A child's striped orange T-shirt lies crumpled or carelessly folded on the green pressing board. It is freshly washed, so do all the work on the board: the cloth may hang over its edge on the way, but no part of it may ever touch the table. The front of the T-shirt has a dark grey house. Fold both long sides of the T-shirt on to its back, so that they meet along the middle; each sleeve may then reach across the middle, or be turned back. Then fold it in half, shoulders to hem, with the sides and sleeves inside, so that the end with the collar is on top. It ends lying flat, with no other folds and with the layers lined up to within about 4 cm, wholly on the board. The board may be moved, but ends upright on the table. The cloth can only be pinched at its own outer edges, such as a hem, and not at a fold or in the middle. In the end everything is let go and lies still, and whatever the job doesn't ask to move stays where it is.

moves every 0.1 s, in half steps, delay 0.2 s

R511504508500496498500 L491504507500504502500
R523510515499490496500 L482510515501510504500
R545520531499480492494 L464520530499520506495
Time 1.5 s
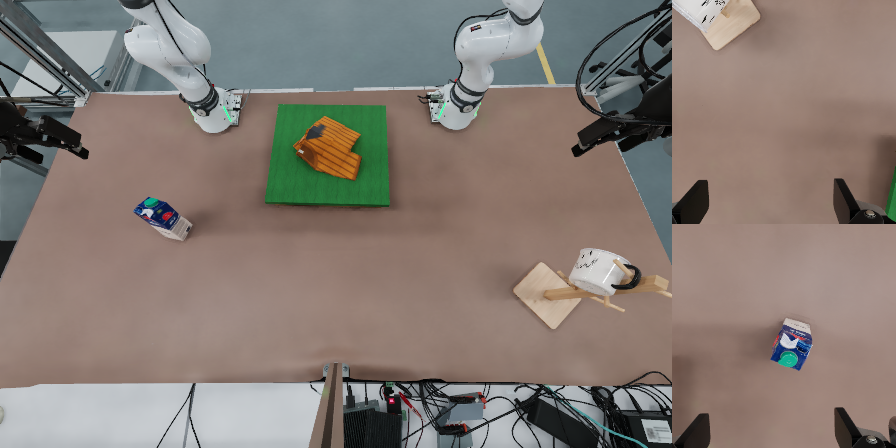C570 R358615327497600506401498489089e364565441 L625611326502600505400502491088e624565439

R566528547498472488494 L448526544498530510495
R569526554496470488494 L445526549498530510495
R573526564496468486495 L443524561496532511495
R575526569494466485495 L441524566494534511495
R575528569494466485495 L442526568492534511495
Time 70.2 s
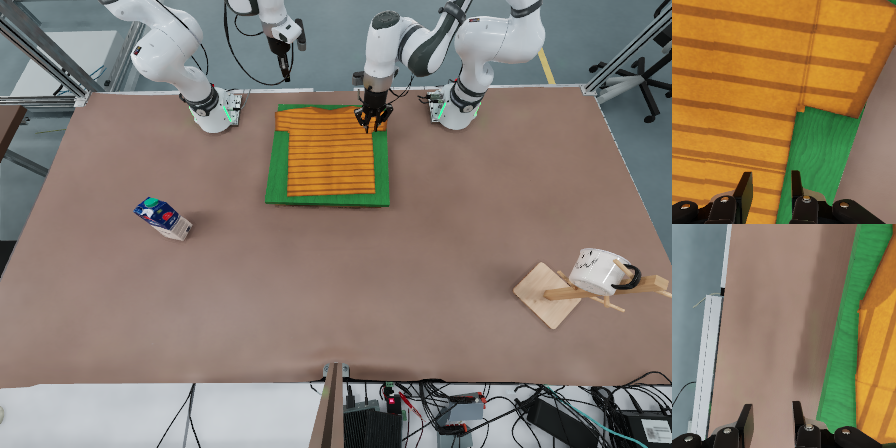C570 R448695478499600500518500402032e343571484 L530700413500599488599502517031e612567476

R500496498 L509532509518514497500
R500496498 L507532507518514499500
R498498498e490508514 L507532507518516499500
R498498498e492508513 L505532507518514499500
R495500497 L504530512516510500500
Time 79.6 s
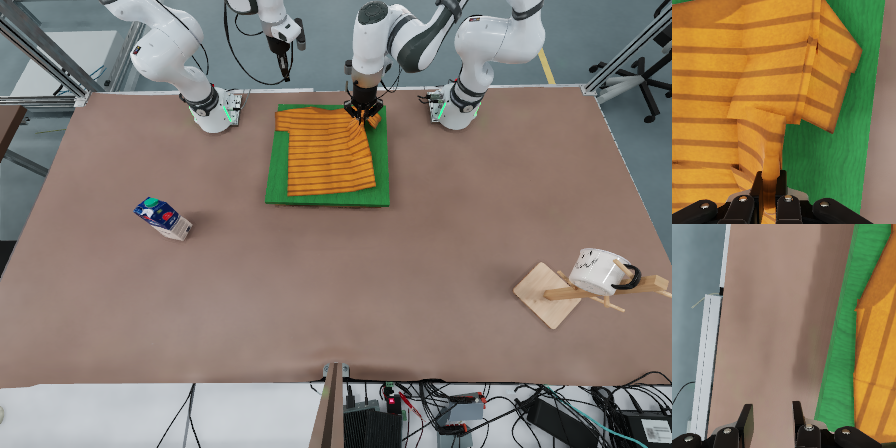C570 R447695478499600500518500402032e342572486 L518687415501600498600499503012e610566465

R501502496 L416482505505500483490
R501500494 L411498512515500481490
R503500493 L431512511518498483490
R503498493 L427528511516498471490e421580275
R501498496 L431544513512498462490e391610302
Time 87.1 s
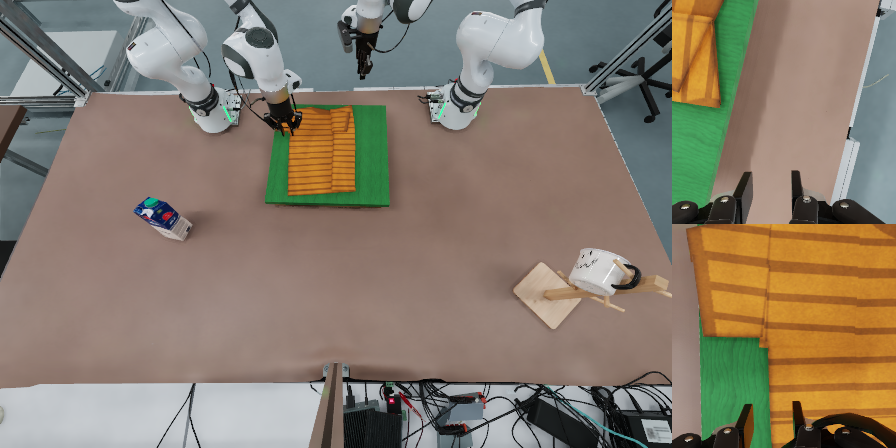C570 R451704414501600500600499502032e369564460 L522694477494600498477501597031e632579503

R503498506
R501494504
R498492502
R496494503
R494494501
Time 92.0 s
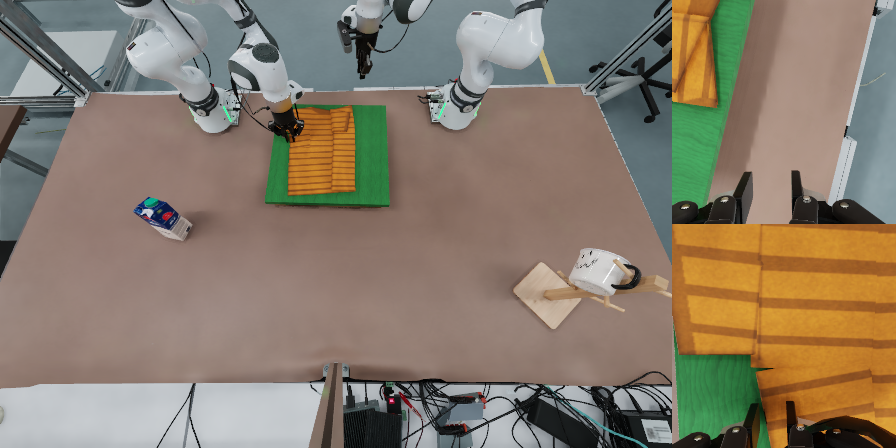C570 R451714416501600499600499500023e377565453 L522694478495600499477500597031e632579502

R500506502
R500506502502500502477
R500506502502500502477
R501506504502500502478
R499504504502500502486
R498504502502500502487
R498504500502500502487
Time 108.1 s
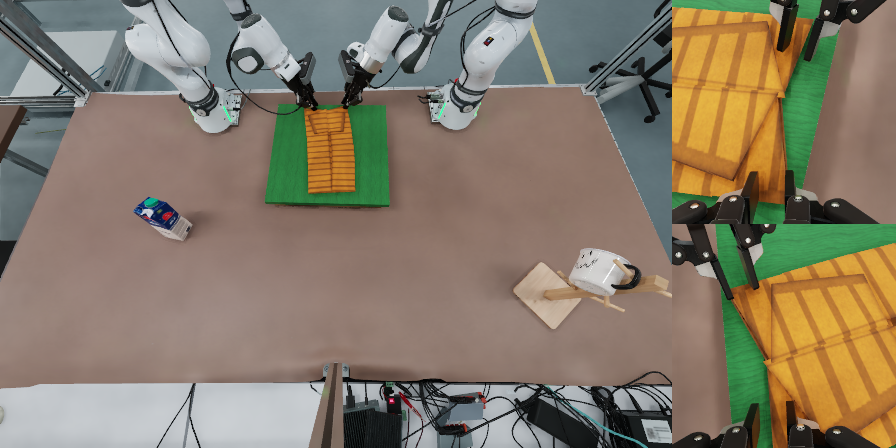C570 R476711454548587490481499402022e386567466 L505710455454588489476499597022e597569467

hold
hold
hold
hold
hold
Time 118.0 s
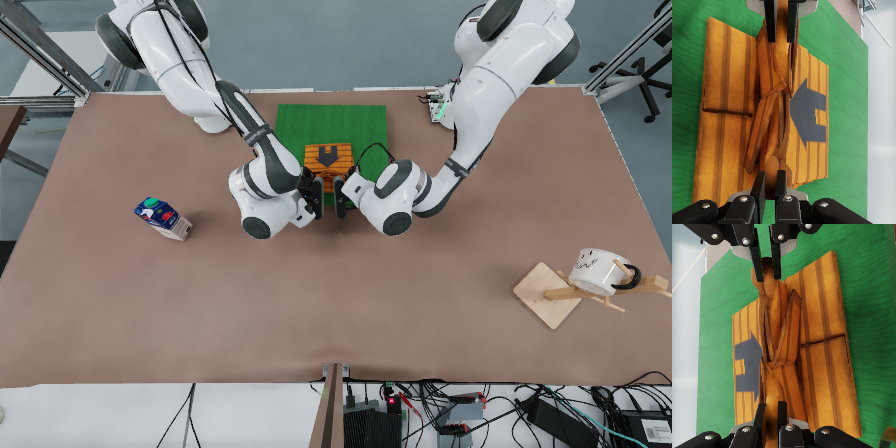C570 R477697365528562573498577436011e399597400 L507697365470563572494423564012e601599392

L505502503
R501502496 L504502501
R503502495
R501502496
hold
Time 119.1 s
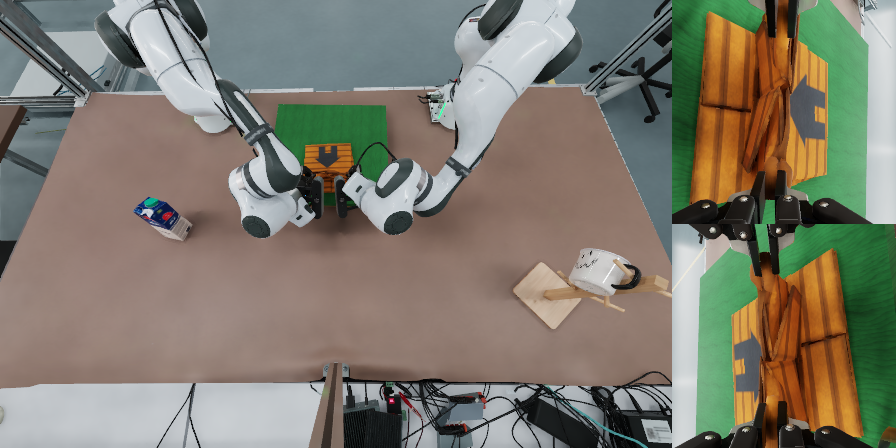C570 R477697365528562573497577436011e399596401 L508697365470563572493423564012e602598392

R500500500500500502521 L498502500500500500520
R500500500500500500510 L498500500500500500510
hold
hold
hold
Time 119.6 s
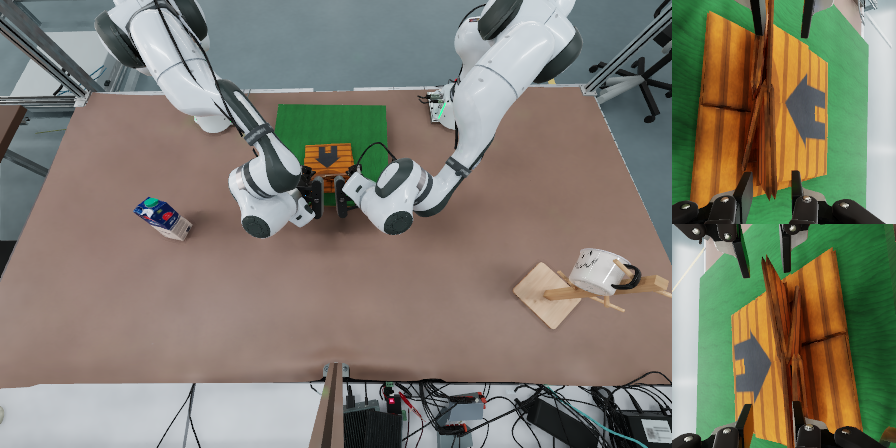C570 R477697365528562573497577436032e399596401 L508697365470563572493423564031e602598392

hold
hold
hold
hold
R501500480492500501500 L499500480492500501500
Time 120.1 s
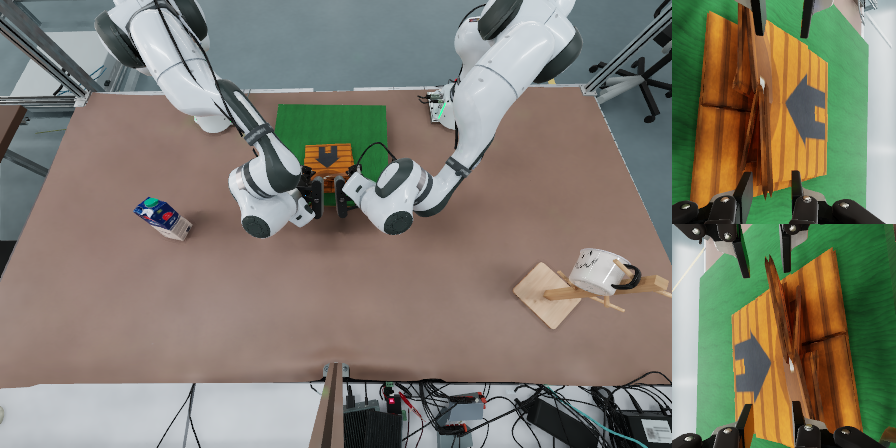C570 R477697365528562573497577436032e399596401 L508697365470563572493423564031e602598393

R500498460486500500500 L500500460486500500500
R489474441482500499500 L515476441482500501500
R477448429480498499500 L529450429480502499500
R465434447475496498500 L542434447474504500500
R459428470471494496500 L552426472470508501500
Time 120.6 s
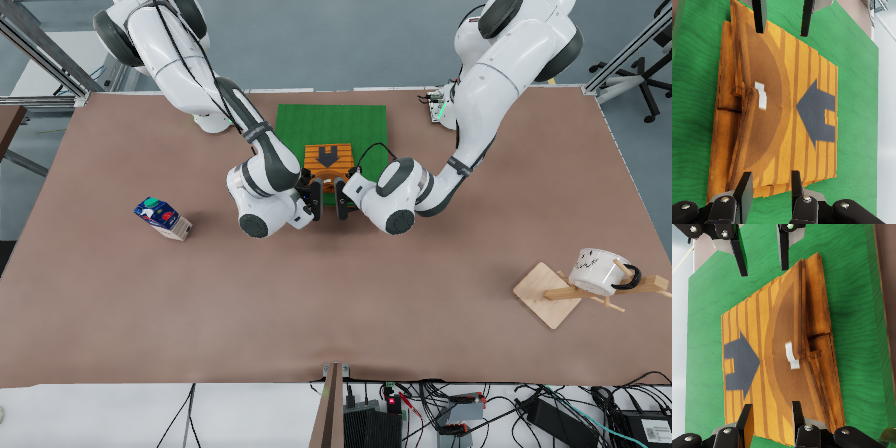C570 R476696359528568568496572430032e398594402 L508696360470567567492428569031e602595395

R458436502463490496500 L554436506462512500500
R456450529457486495500 L556450532455514499500
R453460550453484495500 L556462548449516498500
R451464560451482495500 L559466554449518498500
R454472556459484496500 L556474548455516497500
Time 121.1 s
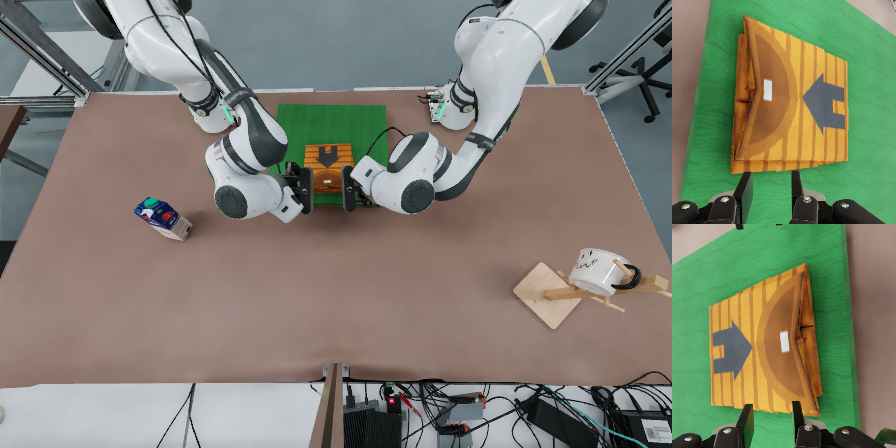C570 R470684355526582552499553416032e392583412 L514684357472581551495445584031e606584406

R459476547465486497500 L552478536463514498500
R468488529479490497500 L540488522475510498500
R480498515490494498500 L528496510486508498500
R488504504495496497500 L516502500494508501500
R493508497 L507504495496506501500
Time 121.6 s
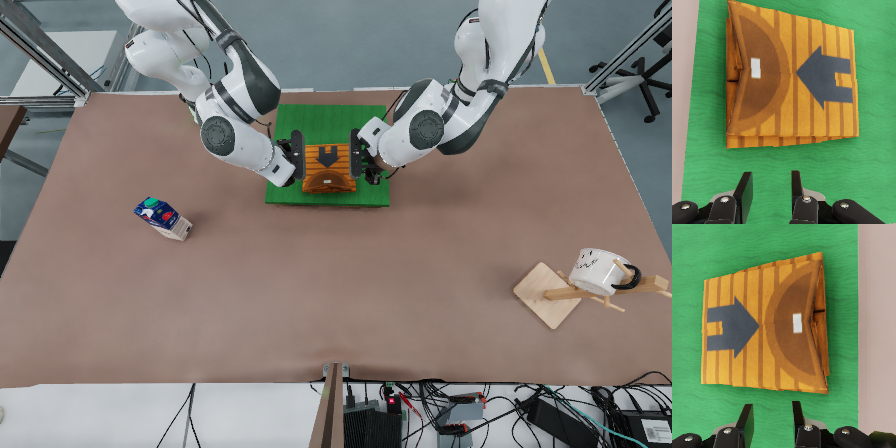C570 R464679363523591536504536407032e385571427 L520680364476591534499464593031e609572423

R497508494 L503502491498506502500
R499504496 L503500491498506502500
R499502496 L501498494
L499498494
L497498496
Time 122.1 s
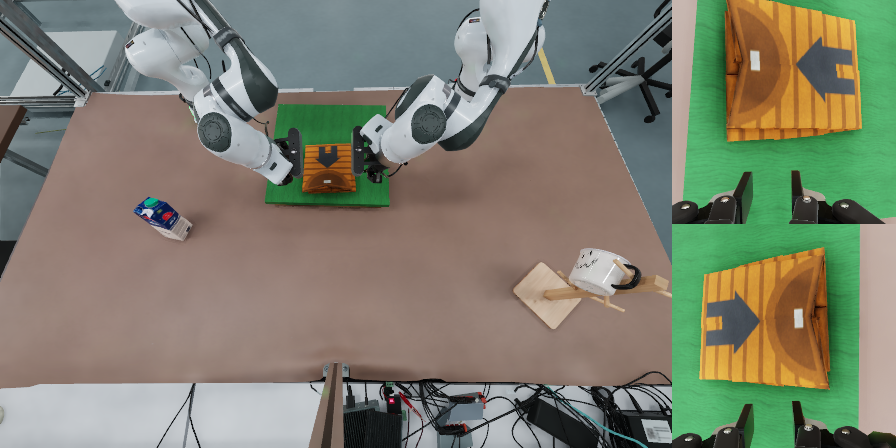C570 R463680363523591535506534406032e384571429 L522680364476591534501466594031e610571425

L496498499
L496498499
L496498499
L496500499
L495500497
L498500498
L498500498
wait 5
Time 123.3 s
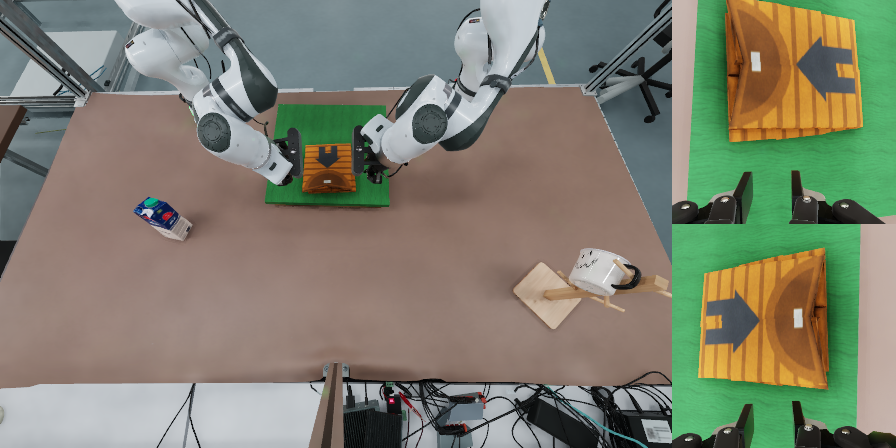C570 R463680362523591535506534406032e383571429 L522680363476591533502466594031e610571425

hold
hold
hold
hold
hold
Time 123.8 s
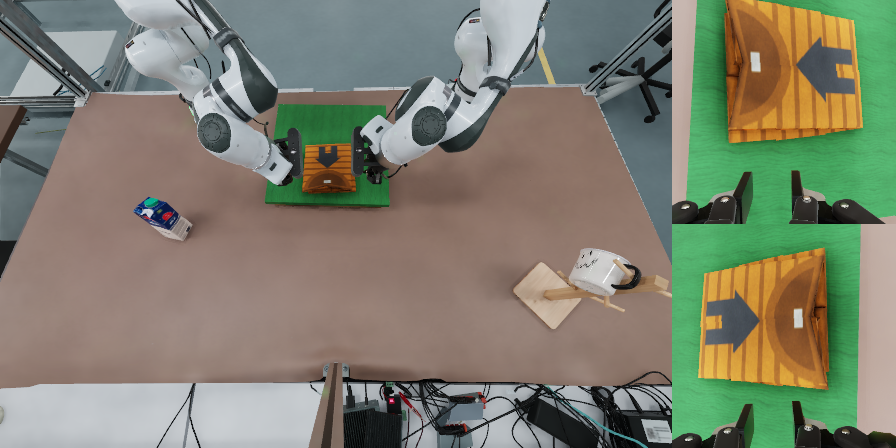C570 R463680363524591535506534406032e384571429 L521680363476591534502465594031e610571424

hold
hold
hold
hold
hold
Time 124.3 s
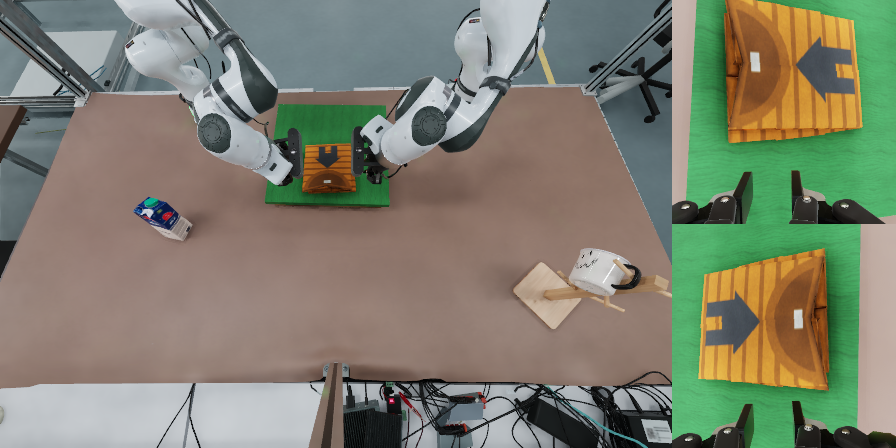C570 R464680363524591535506534406032e384571429 L521680363476591534502465594031e610571424

done
